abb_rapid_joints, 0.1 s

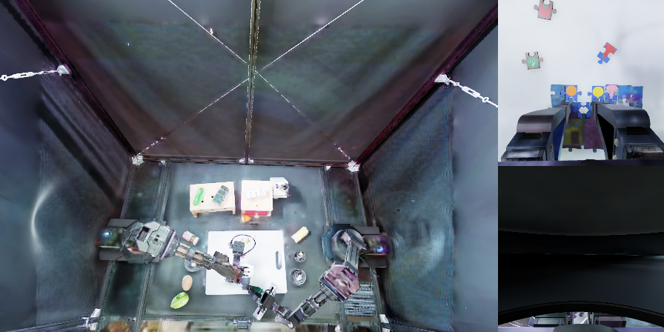R joints 47 40 16 -86 69 143, -189 -23 20, 53 78 -34, -83 56 -1, 0. L joints -18 29 2 9 62 -108, -114 40 23, 15 0 -99, -9 -100 -1, 22. Camera -205 19 1252, 44 -2 -90, 2 -100 4
T_ROB_R: MoveAbsJ [47.2,39.9,15.7,-85.5,69.2,143.0], vmax, fine, tool0;
T_ROB_R: g_MoveTo 0.0;
T_ROB_L: MoveAbsJ [-17.8,28.8,2.0,9.3,61.9,-108.0], vmax, fine, tool0;
T_ROB_L: g_MoveTo 21.9;

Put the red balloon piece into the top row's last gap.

T_ROB_R: MoveAbsJ [47.2,40.0,15.8,-85.0,68.8,142.9], vmax, fine, tool0;
T_ROB_L: MoveAbsJ [-17.9,28.6,1.5,9.4,62.0,-108.2], vmax, fine, tool0;
T_ROB_L: g_MoveTo 26.4;
